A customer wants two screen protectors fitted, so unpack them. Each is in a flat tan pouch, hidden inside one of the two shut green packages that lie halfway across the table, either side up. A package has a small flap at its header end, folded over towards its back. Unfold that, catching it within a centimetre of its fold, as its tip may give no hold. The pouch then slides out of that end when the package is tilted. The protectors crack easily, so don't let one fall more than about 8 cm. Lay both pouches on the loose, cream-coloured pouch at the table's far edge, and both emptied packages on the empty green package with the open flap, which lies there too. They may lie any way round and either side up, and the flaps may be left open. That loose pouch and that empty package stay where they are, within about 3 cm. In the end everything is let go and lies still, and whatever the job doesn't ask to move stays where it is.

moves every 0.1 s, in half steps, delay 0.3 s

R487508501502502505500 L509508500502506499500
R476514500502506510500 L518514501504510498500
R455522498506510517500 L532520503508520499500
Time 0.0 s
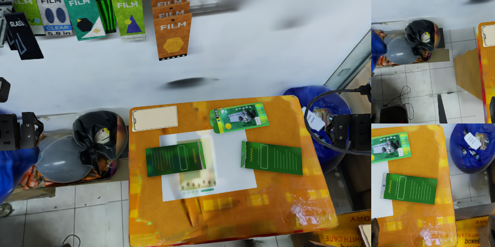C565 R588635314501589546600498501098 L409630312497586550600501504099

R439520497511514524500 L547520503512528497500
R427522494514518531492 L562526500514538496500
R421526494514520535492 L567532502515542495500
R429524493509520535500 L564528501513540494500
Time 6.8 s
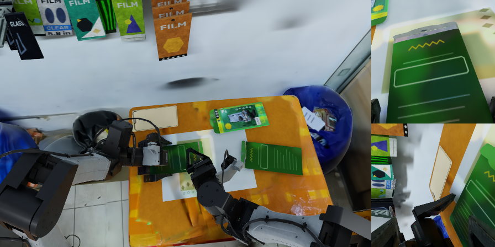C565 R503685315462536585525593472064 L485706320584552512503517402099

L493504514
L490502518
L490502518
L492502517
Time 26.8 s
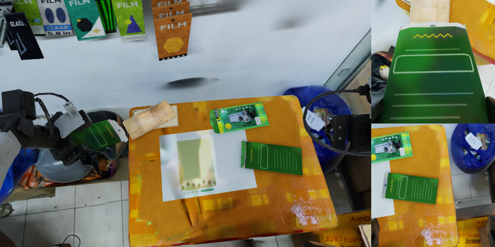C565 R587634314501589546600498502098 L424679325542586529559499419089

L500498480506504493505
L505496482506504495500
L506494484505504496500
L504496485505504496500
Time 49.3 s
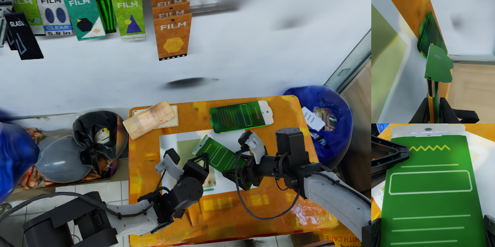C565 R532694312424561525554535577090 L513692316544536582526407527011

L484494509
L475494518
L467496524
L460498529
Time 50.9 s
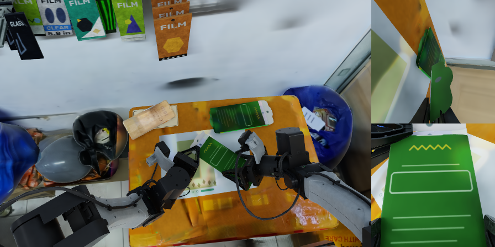C565 R532694312424560525553535577091 L506691321545535582522407528010

L476510506501498506500
L480510505501498506500
L484510503501500506500
L494506496
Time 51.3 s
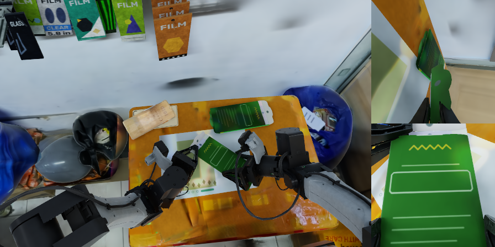C565 R532694312424560525553535577090 L505691322545535582522406528010

L500502496
L503500497
L505500496
L505500498
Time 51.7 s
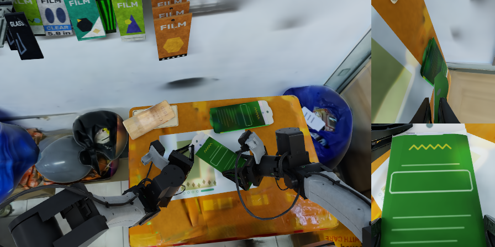C565 R532694312424560525553535577090 L502692323542536584524407528010

L505500498
L505500498
hold
hold
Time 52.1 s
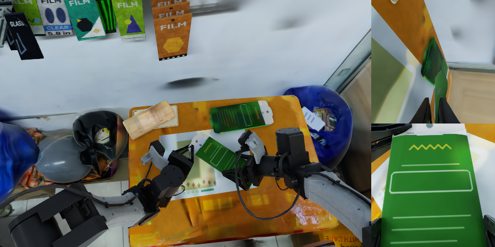C565 R532694312424560525553535577090 L502692322542536583525407527010

hold
hold
L500500500500500500495
L500500500500500500495
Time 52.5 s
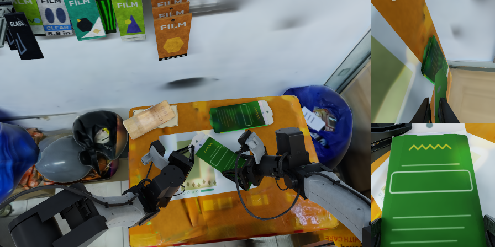C565 R532694312424560525553535577090 L503692322543536583525407528010

L500500500500500500496
hold
hold
hold
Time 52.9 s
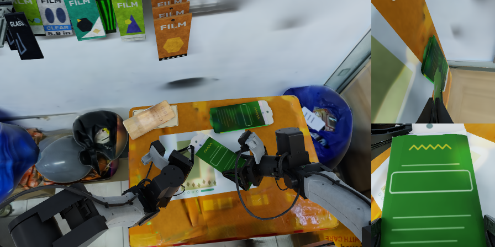C565 R532694312424560525553535577090 L503692322543536583525407528003

hold
R500492504 L500500500493494490507
R501488506 L500502500486490478500
R501486506 L500502500485488476500
R501482506 L500504500481486469500
R501478506 L500504500478484466500
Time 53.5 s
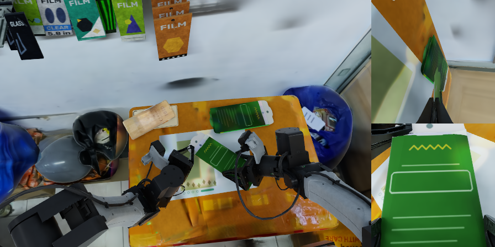C565 R532694312424561524553536577090 L503692322543536583523407529003

R501478508 L498504501480486470500
R501480506 L500502500485488476500
R501482506 L503502501490492483500
R502484504 L503500501492494488528
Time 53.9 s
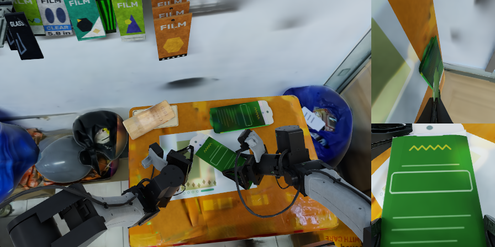C565 R532693312425562523553536577090 L502692322543537582509407537003

R502486504 L501500502494496492528
R503488501 L501500502496496495514
R503488501
R502488499 L503496503
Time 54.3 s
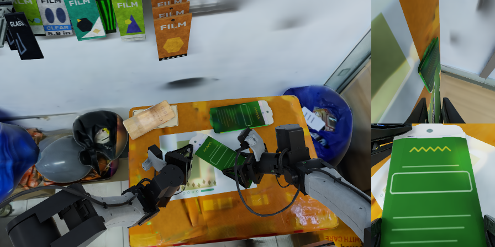C565 R532692313425561524553535577090 L502693322542538582501409541023

R502492499 L502494504
R500494500 L503494503
L503494503
L503492503
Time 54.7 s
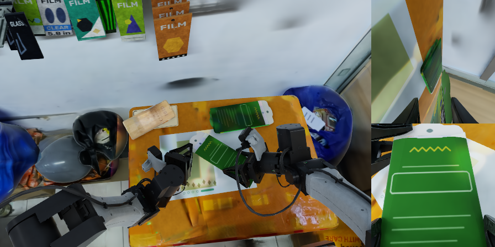C565 R532691313424561524553535577090 L502694322542539582500410543029

L502496504
hold
hold
hold
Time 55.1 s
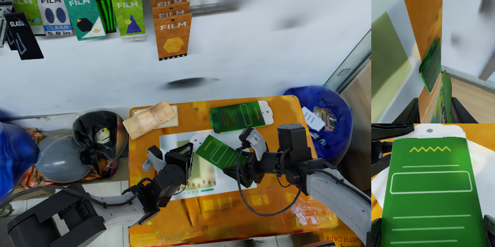C565 R532691313424560524553535577090 L502693322542539582499410543029

hold
R500502500499500498506 L498498495500502500514
L495496489500502500514
L484488470500502500513
L475486450497502503507
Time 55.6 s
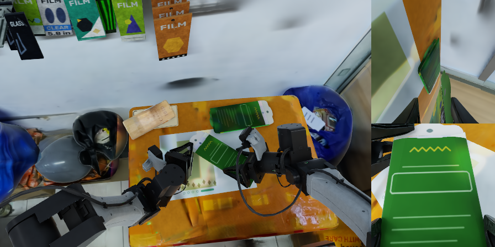C565 R532691313424560524553535577090 L502693322542538582499410543033

L473498435483506510500
L478506437469508514500
R506504495505498496500 L486508456471508509500
R510508489507496490500 L506502469476508500500
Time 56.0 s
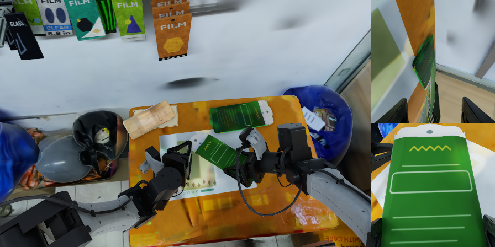C565 R532691313424560524553535577089 L501688319542539582499410543049

R520514482513492485500 L517500479479510498500
R529520476517488479500 L517500479479510498500
R541532464524484470500 L516498482480510500500
R549542453527480463500 L515498484480508500500
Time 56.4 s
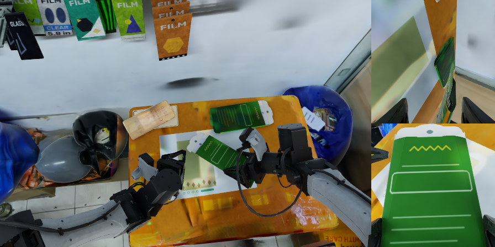C565 R532690312425561524552534578089 L496689312539554574508417556049

R551544453527478459500 L514500487480508500500
R550542455526476455500 L512500488478506501500
R532526470515480451500 L512502488478506501511
R519510483502486446500 L510500489478506499511
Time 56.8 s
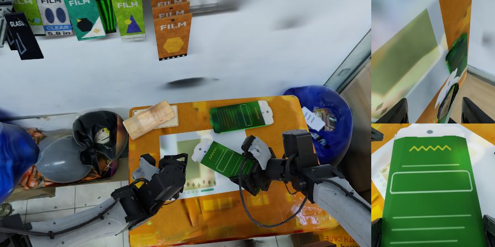C565 R536691308429566526550521584089 L497689310540562568513423563049

R499488503493492446500 L512500488478504499527
R492468526494496448500 L512502488478504499523
R489468529489502448500 L513504490478504499527
R488470527487506447500 L510508489477502502517
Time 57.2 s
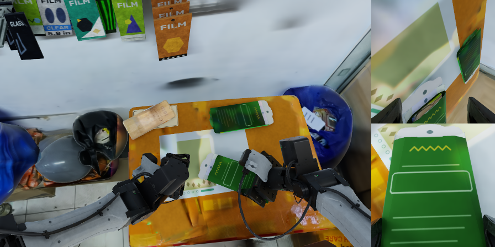C565 R541694301443579521543507590089 L498689308539570559518431570059

R483468530487508447500 L510514489475502503508
R477466532487508447500 L513520490476502504500
R472468535487508447500 L511524491474502505500
R466468537488508449500 L510526489474502505500
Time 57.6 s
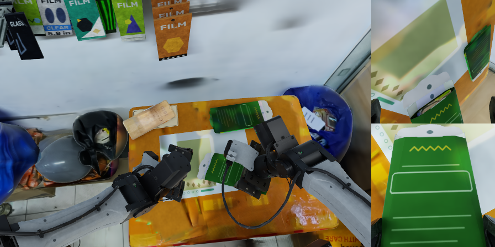C565 R537685303464593512538503592089 L499687307539576551522438575098

R463470539488506449500 L510524493474502505500
R459470541490506450500 L513524494474504505500
R491502524503504477500 L511526495474504505500
R524534509515504504500 L511526495474504505500
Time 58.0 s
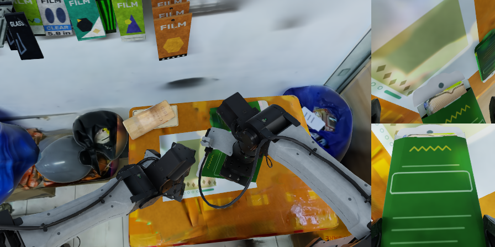C565 R530674307493600499539503592089 L500687306537583541527448581098

R558548482515504519500 L510528498474504505500
R573540471514502526500 L511528500475506507500
R568540467514498531500 L512530501475508507500
R560548462510494533500 L512530503475508507500
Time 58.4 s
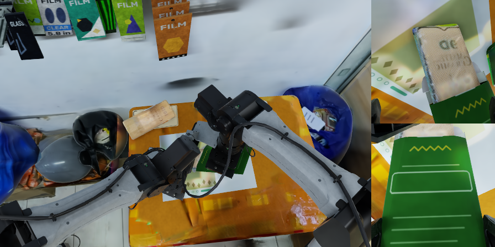C565 R525674310502600499540500592089 L500688306535588533529457585098

R548560461506492532500 L513532505475510507500
R538566463507490534500 L512534508475510507500
R530570464508490536500 L514536511475510507500
R526572462508488536500 L514538516474510505500
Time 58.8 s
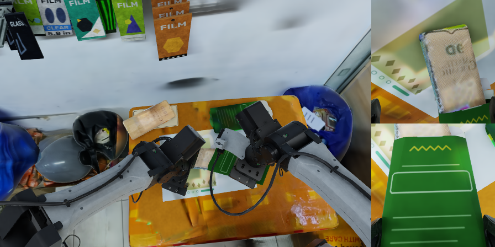C565 R538680308481597515545495589089 L502689308530593521532469590098

R522568461508488536500 L514538516476510504500
R518562463506488532500 L513538514477510504500
R510552465504488529500 L512534508480510505500
R502534471500488520500 L512536508480508505500
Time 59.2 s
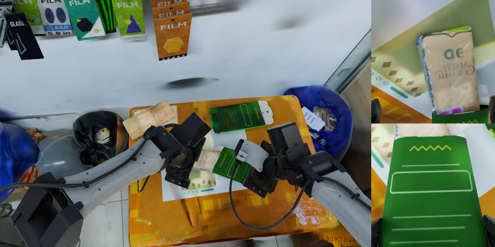C565 R543688306465591523546495589089 L503691311527595512535479591098

R495522474496490511500 L511536510480508505500
R494514481496492506500 L508538512482506504500
R497514484497494503500 L505534506486506502500
R500516485 L503532503486506502500
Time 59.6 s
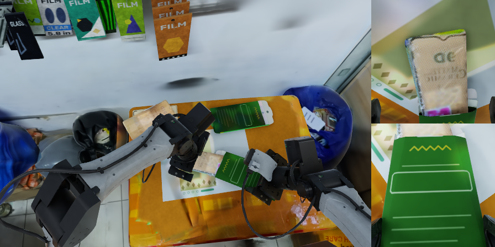C565 R547695303451583527545497589089 L506693314525597504538486592098

R500516485 L505532502484506503500
R501514488 L505536506482506504500
R501508493 L505538506482504504500
R501504497 L503536503484504503500
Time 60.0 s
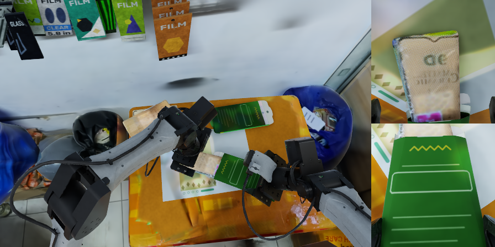C565 R546695302449582525542498591089 L507694317524597499539491592098

L502532499487504501500
L500530496489504500500
L497528493489502500500
L497530493490502502500
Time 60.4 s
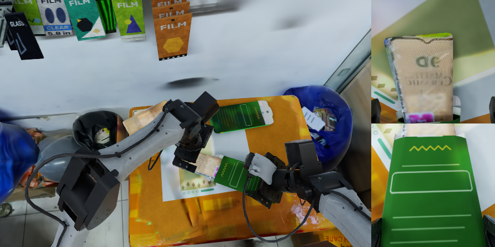C565 R546696301448582524541499591089 L508695319522597495540496591098

L497530493490502502500
L497530493490502502500
L497524493492502501500
L498514495
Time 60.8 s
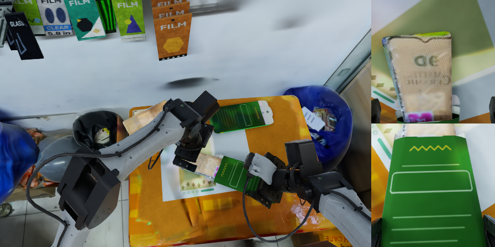C565 R546696301448582524541499591089 L508696319523597494541496591098

L498504496
L498504496
L499504498
L497504499
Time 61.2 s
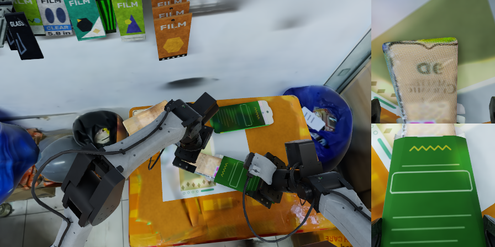C565 R546696301448582524541499591089 L508698319522597491542499591098

L497504499
L497504499
L497504499
L497504499
L497504499
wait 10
L499508494500494500500
L497516488498488501500
L497522488500488500500
L503512497502488499500
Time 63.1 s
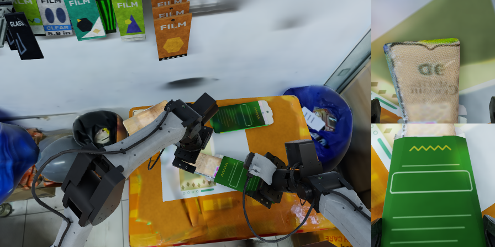C565 R546696301448582524541499591089 L508699318522597489542501591098

L504504500504490498500
L508500503505492498500
L504500500504492498500
L506500499504494498495
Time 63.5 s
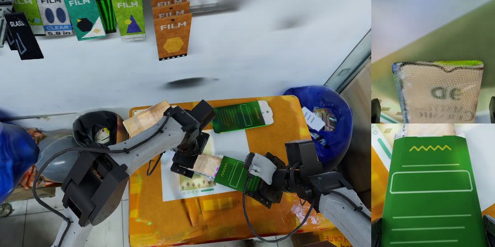C565 R546696301448582524541499591089 L506705316520597488539504592098

L507500501503494497495
L508500503503496497495
L506498499502496499495
L504498498502496499495
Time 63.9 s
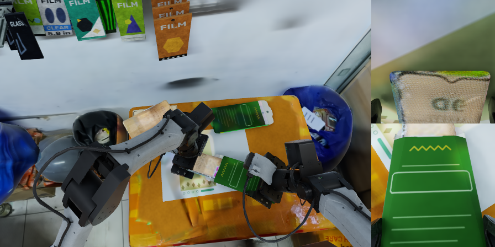C565 R546696301448582524541499591089 L506708316521597489537503593095

L504498498502496499495
L503498497500496500495
L500496496500496500495
L500496496501496502495
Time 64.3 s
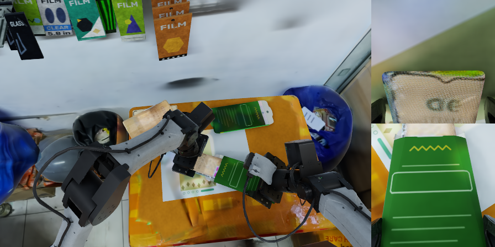C565 R546696301448582524541499591089 L506708317522597490536501593088

L499496494501498502495
L500496496500498500495
L502496495500500500495
L502496495500500500495
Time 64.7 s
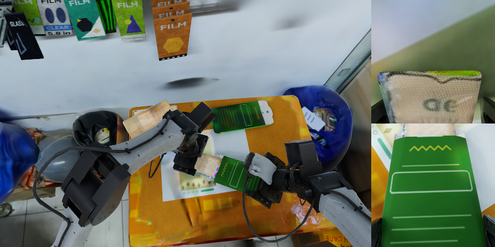C565 R546696301448582524541499591089 L507708317522597491535500594081

L503496497500500500495
L503496497500502500495
L503496497500502500495
L504496498500502500495
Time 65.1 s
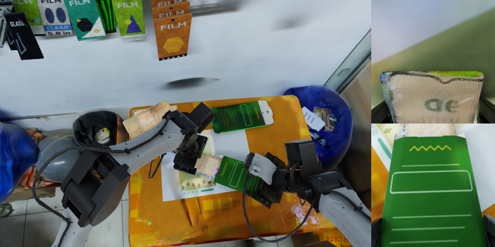C565 R546696301448582524541499591089 L507708317522597491534501594074

L504496498500502500495
L504496498500502500495
L502496499500502500508
L503496501
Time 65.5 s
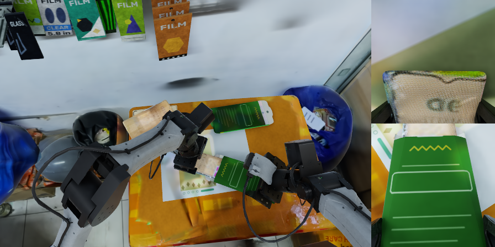C565 R546697301448582524541499591089 L507708317522597491534501594071

L503496501
L503498503
L504498505
L504498505
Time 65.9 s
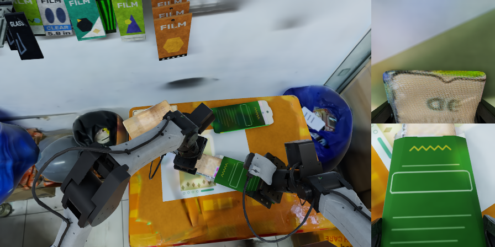C565 R546697301448582524541500591089 L506708317521597491535501594071

L504498505
L504498505
L504498505
L504498505
L504498505
L502498505
L501498506
L500500504
L500500504
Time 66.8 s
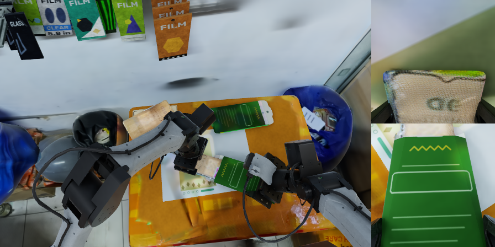C565 R546697301448582524541500591089 L507708316521597491535502594070

hold
hold
L496504502
L498504501
L496504500
